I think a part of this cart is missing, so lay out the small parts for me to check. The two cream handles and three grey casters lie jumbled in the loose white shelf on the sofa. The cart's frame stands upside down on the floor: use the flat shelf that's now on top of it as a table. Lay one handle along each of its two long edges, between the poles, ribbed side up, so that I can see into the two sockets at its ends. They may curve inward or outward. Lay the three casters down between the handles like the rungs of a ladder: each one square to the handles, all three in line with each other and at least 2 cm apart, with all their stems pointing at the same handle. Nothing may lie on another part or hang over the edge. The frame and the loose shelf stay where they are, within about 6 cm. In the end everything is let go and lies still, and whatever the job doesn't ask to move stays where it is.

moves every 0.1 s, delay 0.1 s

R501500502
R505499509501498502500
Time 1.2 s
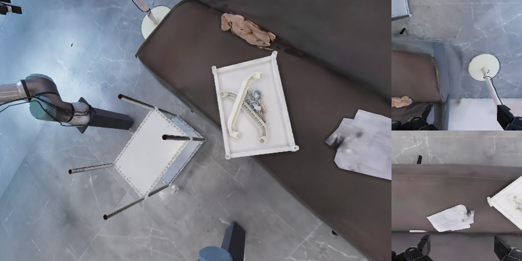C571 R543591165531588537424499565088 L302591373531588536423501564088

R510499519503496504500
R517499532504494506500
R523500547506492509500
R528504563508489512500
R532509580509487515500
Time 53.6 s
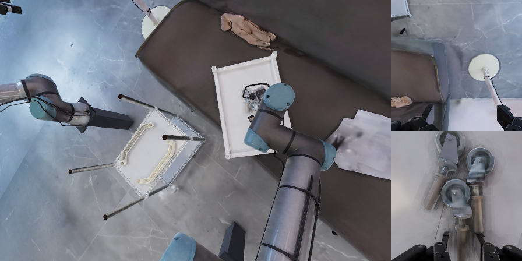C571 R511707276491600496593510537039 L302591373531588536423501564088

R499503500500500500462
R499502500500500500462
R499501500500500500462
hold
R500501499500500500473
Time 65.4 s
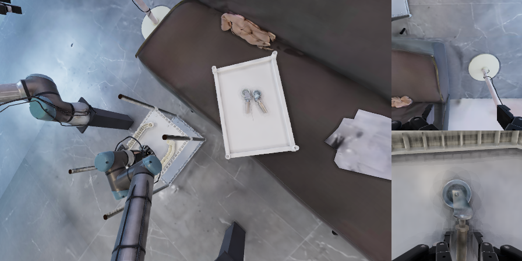C571 R366710231502600500570499571035 L302591373531588536423501564088

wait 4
R500494500
R500490500
R500478500
R501468501
R507457513499508500507
R514450524498516500507
R523444540498524500507
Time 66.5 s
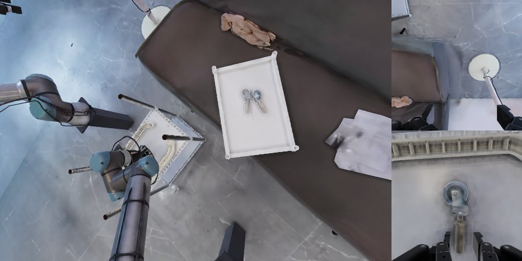C571 R366702232502600500571499570035 L302591373531588536423501564088

R530441551497529500507
R536440560497532500500
R529454548498525500500
R531454551498526500500
R529458548497527500500
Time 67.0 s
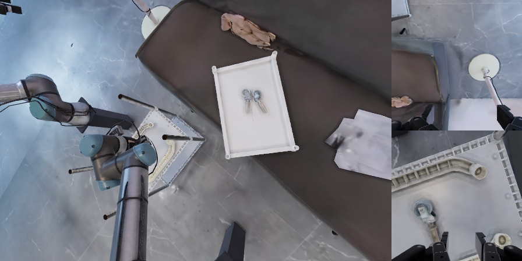C571 R375686246501600497588500548041 L302591373531588536423501564088

R530458550497529500500
R527464545497532500500
R524470540496533500500
R517479528497526500500
R511488518498518500500
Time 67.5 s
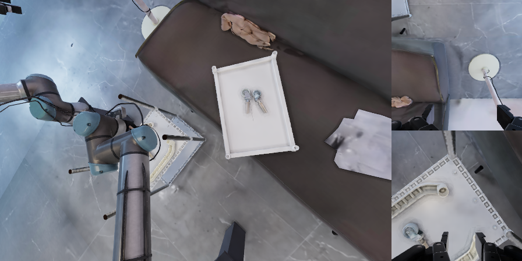C571 R383674260500600494598501519041 L302591373531588536423501564088

R506494510499510500500
R503498505499505500500
R502501502
hold
R500502500
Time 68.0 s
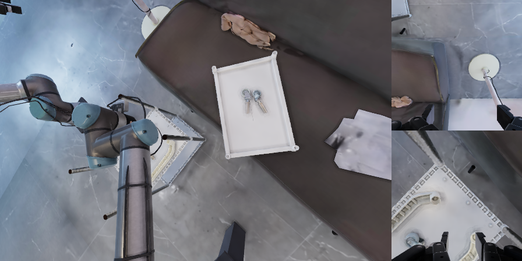C571 R385671264499600493600501507041 L302591373531588536423501564088

hold
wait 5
R511502506
R541507524500501501500
R587516547500503501500
R641525567500506502500
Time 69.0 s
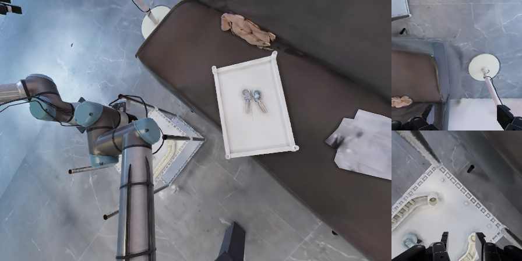C571 R391673267499600493600502507041 L302591373531588536423501564088

R625522558500505502500
R596516542501504502500
R624521543501505502500
R596516531501504501500
R644524536501506502500
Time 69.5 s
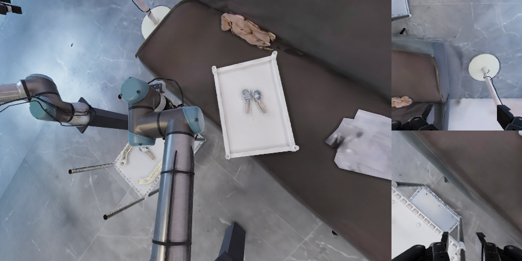C571 R423678281497600493600504503041 L302591373531588536423501564088

R616519527500505501500
R652525525501506502500
R618519517500504501500
R640523512501505502500
R606517506501504501500
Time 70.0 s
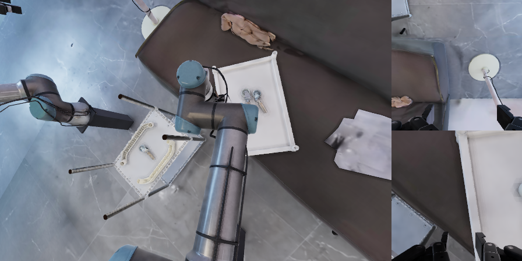C571 R462685289495600494600505497041 L302591373531588536423501564088

R612518502501504501500
R595515498501503501500
R570511498
R546507498
R525504499
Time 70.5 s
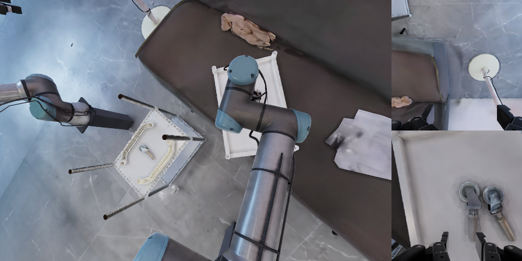C571 R492690290493600495600506494041 L302591373531588536423501564088

R513502500
R507501500
R503500500
hold
hold
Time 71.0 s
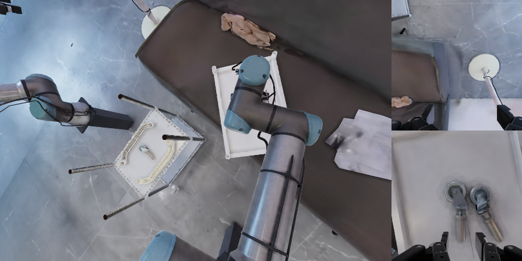C571 R497691290493600495600507494041 L302591373531588536423501564088

hold
R498500500
R498500500
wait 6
R500505500
R500510500
R500515500
R500519500
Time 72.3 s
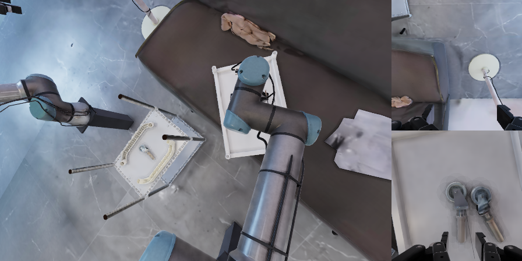C571 R497691290493600495600506494041 L302591373531588536423501564088

R500521500
R500521500
R500518500
R500517500
R500516500
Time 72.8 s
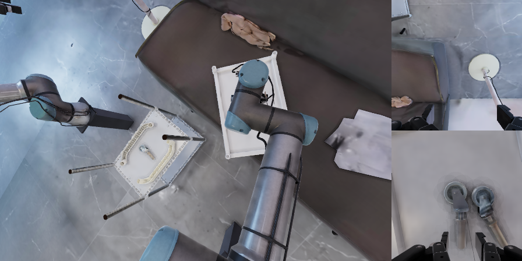C571 R497697290493600495600506494041 L302591373531588536423501564088

R499515500
R499515499
R499514499
R499513499
R499512499
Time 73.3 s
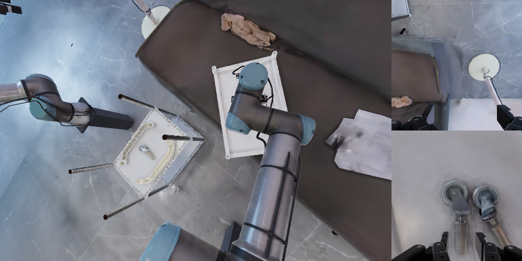C571 R497701290493600495600506494041 L302591373531588536423501564088

R499510499
R500509499
R500509499
R500508499
R500508499
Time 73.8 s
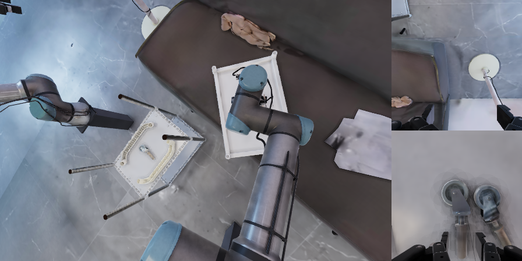C571 R496703289493600495600506494041 L302591373531588536423501564088

R500507500
R500507500
R500507500
R499506500
R499506499
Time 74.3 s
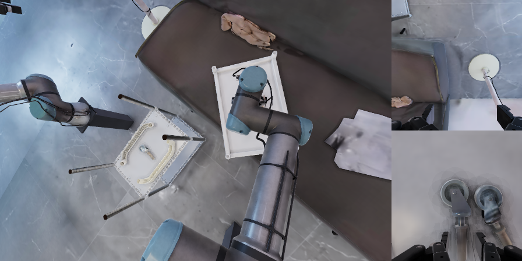C571 R496705289493600495600506494041 L302591373531588536423501564088

R499506499
R500506499
R500506499
R500506499
R500506500
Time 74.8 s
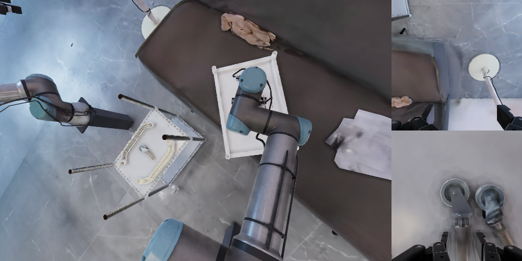C571 R496706289493600495600506494041 L302591373531588536423501564088

R500506500
R500506500
R500505500
R500503500499500500460
R500503499499500500460
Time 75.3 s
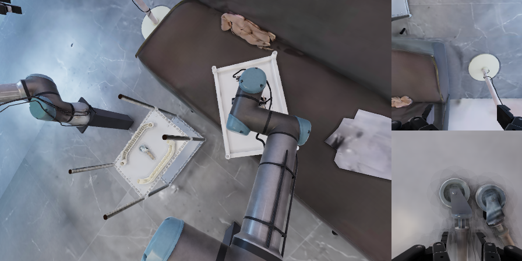C571 R496707289493600495600506494041 L302591373531588536423501564088

R500502499499500500460
hold
R500501500500500500471
R500500500500500500486
R500500500500500500488
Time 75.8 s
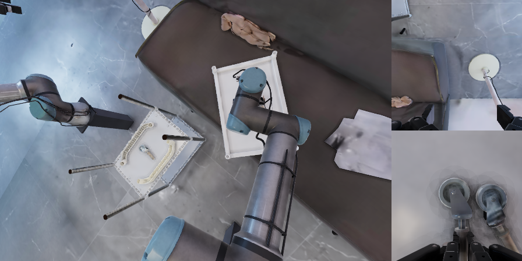C571 R496708289493600494600506493012 L302591373531588536423501564088

R500500500500500500488
R500500500500500500489
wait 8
R500495500
R500490500
R500478500
R500466500
R490452500501494499490
R479443498501489499490
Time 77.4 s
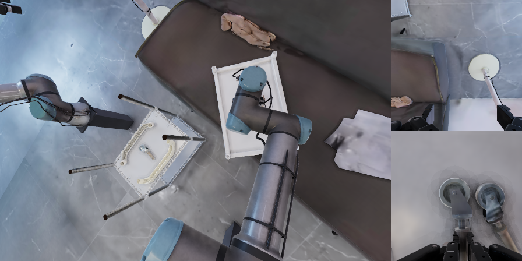C571 R496705289493600494600507494012 L302591373531588536423501564088

R462437495502483499490
R448434493502480499490
R437433491502478498490
R448449492502483499490
R444450491502482499490
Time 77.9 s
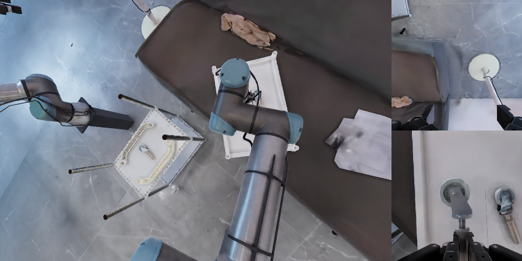C571 R484687288495600494599505510012 L302591373531588536423501564088

R440450490502482499490
R433447489502480499490
R427443488502478498490
R443455491502483499490
R441453491502483498490
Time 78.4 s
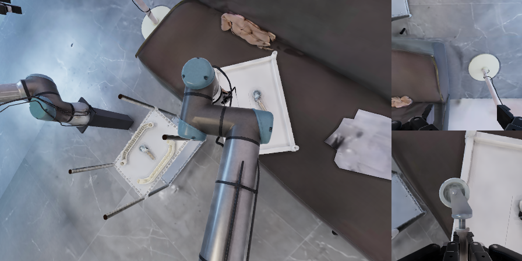C571 R466672285497600495596504529012 L302591373531588536423501564088

R438452491502482499490
R431448490502480498490
R444458492502484499490
R447460492502483499490
R450462492502482499490
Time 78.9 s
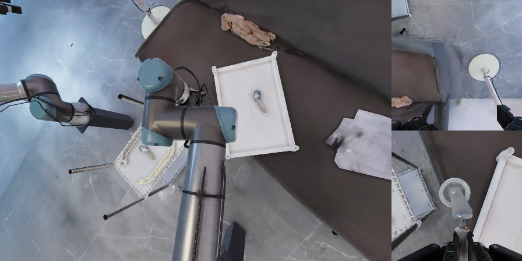C571 R447659282500600496588502547012 L302591373531588536423501564088

R454465493502480499490
R457467493502479498490
R469475495502483499490
R480483497501488499490
R489489498501493500490
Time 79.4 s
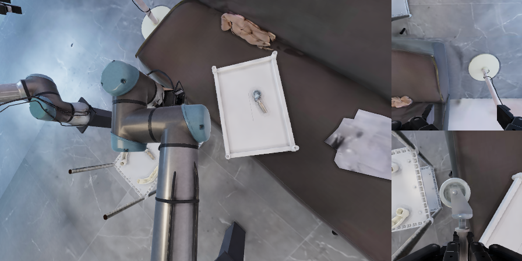C571 R434650280502600497578500563012 L302591373531588536423501564088

R495493499501497500490
R498495500
R499496500
R499496500
R500498500
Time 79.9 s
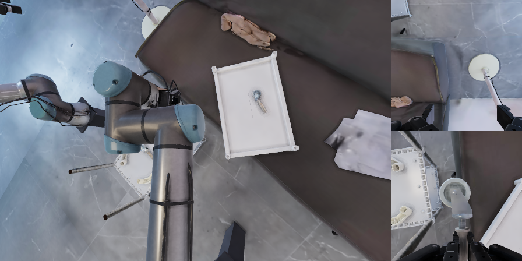C571 R432649280502600498575500566012 L302591373531588536423501564088

hold
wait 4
R486509497
R449531484
R398562461500499499490
R405558463
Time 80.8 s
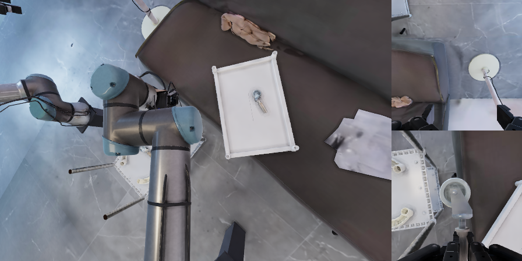C571 R428650279502600499575499566012 L302591373531588536423501564088

R367584433
R398566444
R424550456
R401567426500499499490
R423553439
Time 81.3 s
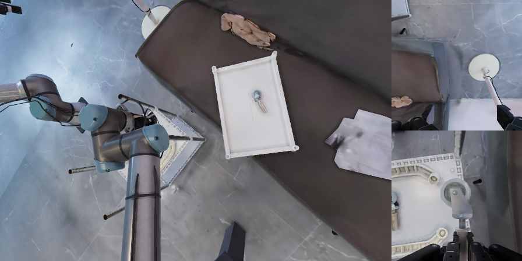C571 R396670264503600499575499566012 L302591373531588536423501564088

R394576400501498499490
R418561418
R408573389
R433555413
R435558401
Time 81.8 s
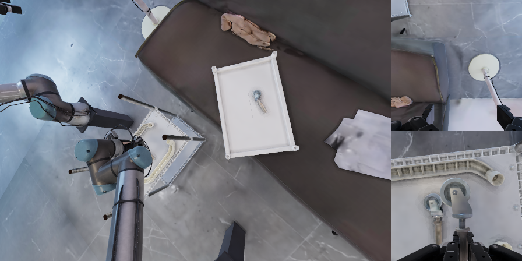C571 R366691236503600500574498567012 L302591373531588536423501564088

R449548413
R464536435
R477524457
R488514476
R494508488
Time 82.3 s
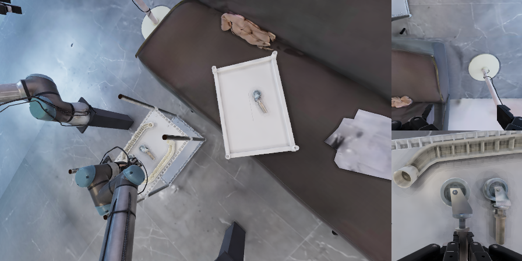C571 R354701217503600500574498568012 L302591373531588536423501564088

R497504494
R499503497
R500502498
hold
hold
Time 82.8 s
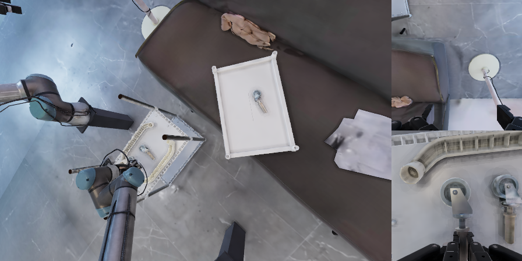C571 R353703215503600500574498568012 L302591373531588536423501564088

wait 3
R500502501
R500505502501499501490
R499507502
R499508502501499502490
R499507501
R499506501
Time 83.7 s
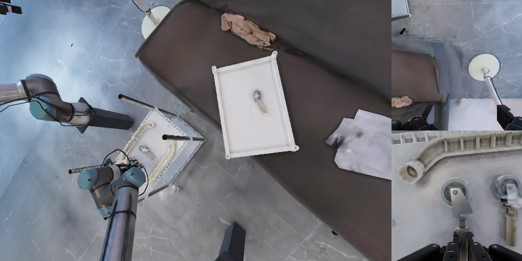C571 R353704215503600500573498568012 L302591373531588536423501564088

R499506501
R500506501500500501490
R500506501
R500506501
R500506501500500501490
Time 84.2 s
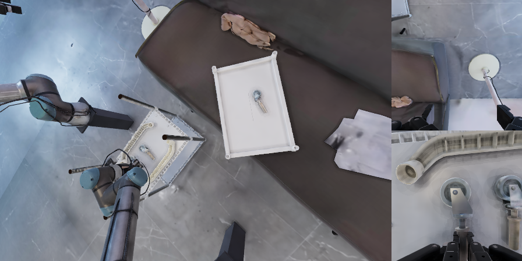C571 R352706215502600501573498568012 L302591373531588536423501564088

R500505501
R500504500
R500504500
R500504500
R500504500
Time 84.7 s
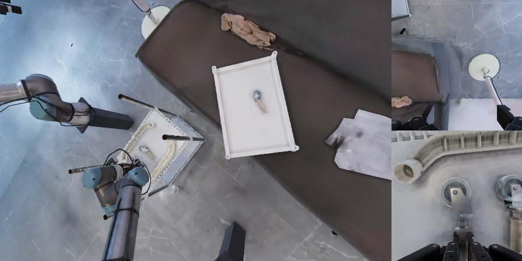C571 R352708215501600501573499568012 L302591373531588536423501564088

R500504500
R500504500
R499504500
R499504500
R500504500
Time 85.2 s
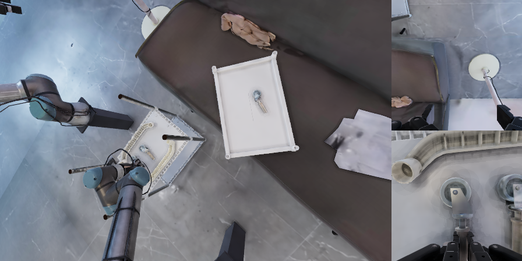C571 R352709215501600501573499568012 L302591373531588536423501564088

R500503500
R500502500
hold
hold
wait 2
R500500500501500501523
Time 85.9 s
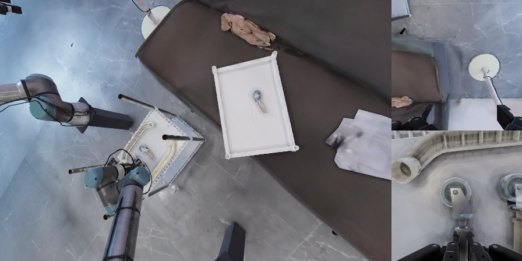C571 R352710215501600501573499568012 L302591373531588536423501564088

R500500500501500501522
R500500500500500501523
R499499501500500500522
R499499501500500500516
hold
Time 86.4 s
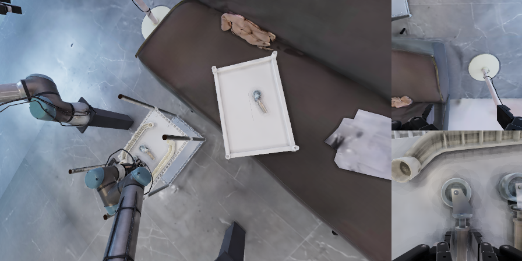C571 R352710215500600501573499568034 L302591373531588536423501564088

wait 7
R500495499
R500490499
R501478500
R501467501
R508456513498503500507
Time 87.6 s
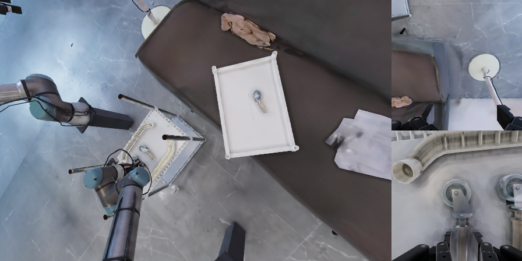C571 R352708215501600501573499568034 L302591373531588536423501564088

R514449525496506500507
R524443540494509501507
R530440551493511501507
R535438560492512501500
R529452548494509501500
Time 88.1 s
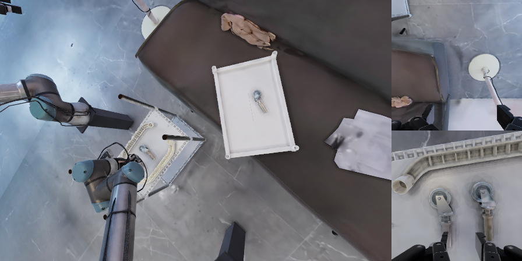C571 R357693224500600497577502564041 L302591373531588536423501564088

R531453551494509501500
R529457549494510501500
R530457550493511501500
R527462546492512500500
R524468540492512500500
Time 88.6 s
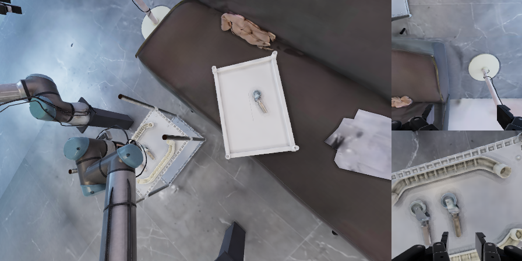C571 R366678239499599490583506555041 L302591373531588536423501564088

R517478528494509500500
R511486518496506500500
R507493510497504501500
R504497505
R502499502
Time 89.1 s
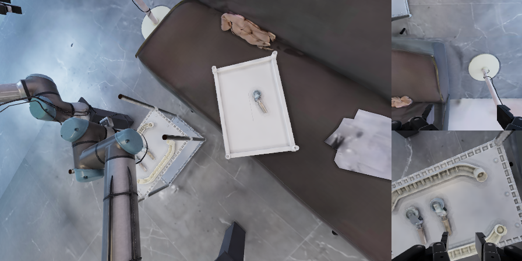C571 R371672247498599484588509547041 L302591373531588536423501564088

hold
hold
hold
hold
hold
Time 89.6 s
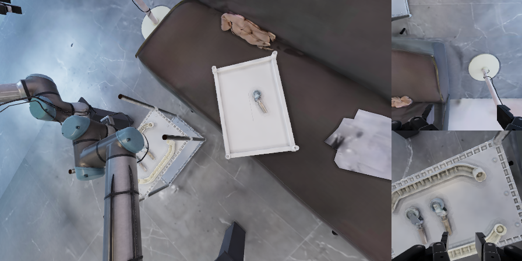C571 R372672248497599483588511546041 L302591373531588536423501564088

hold
R508502508
R533506528501500500500
R572512556502500501500
R620519585503500502500
R607516574503500502500
R583512555502500502500
R613516563503501502500
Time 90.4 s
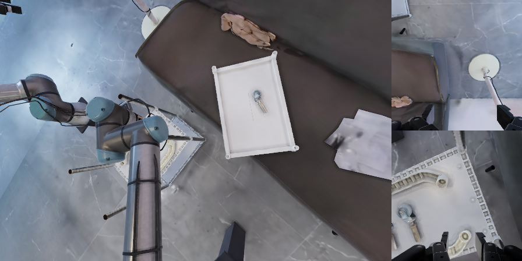C571 R393675264495599485588511546041 L302591373531588536423501564088

R589513547502501502500
R641520563504501502500
R615516548503501502500
R662522554504501502500
R629517539503500501500
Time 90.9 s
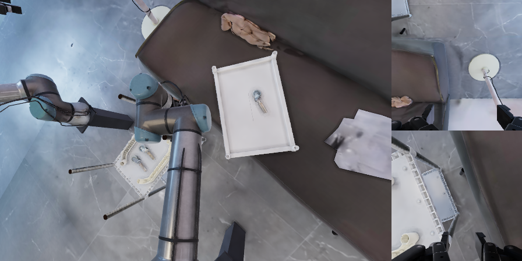C571 R426680280493599488588512545041 L302591373531588536423501564088

R597513527
R631517526503500500500
R602513518
R645519517503501500500
R615515511
